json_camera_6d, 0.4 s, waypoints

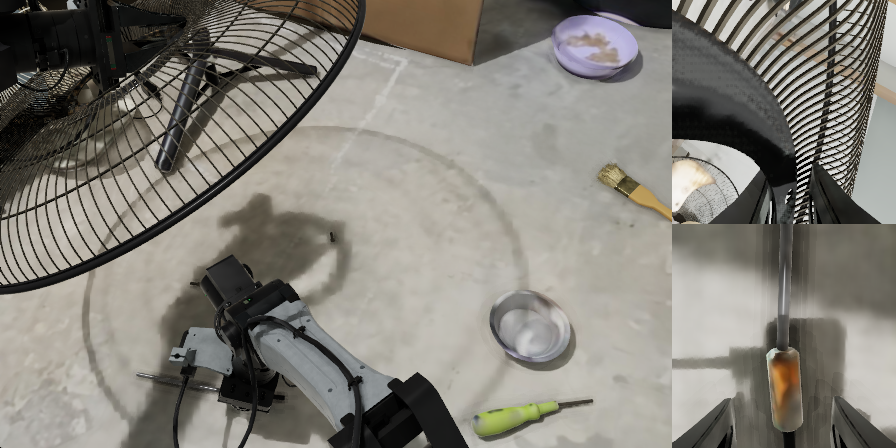R -125 228 872, -25 56 79, 15 -78 60, 48. L -178 -211 689, 87 -21 43, 0 -90 -44, 20. Camera 879, 0 -57 -82
{"right": {"position": [-0.125, 0.228, 0.872], "rotation": [-0.957, -0.269, -0.110, 0.152, -0.784, 0.602], "gripper": 0.048}, "left": {"position": [-0.178, -0.211, 0.689], "rotation": [-0.485, -0.385, 0.785, -0.001, -0.898, -0.441], "gripper": 0.020}}

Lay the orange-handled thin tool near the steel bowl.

{"right": {"position": [-0.136, 0.243, 0.901], "rotation": [-0.944, -0.312, -0.104, 0.198, -0.793, 0.577], "gripper": 0.047}, "left": {"position": [-0.178, -0.211, 0.689], "rotation": [-0.485, -0.384, 0.785, -0.001, -0.898, -0.440], "gripper": 0.000}}
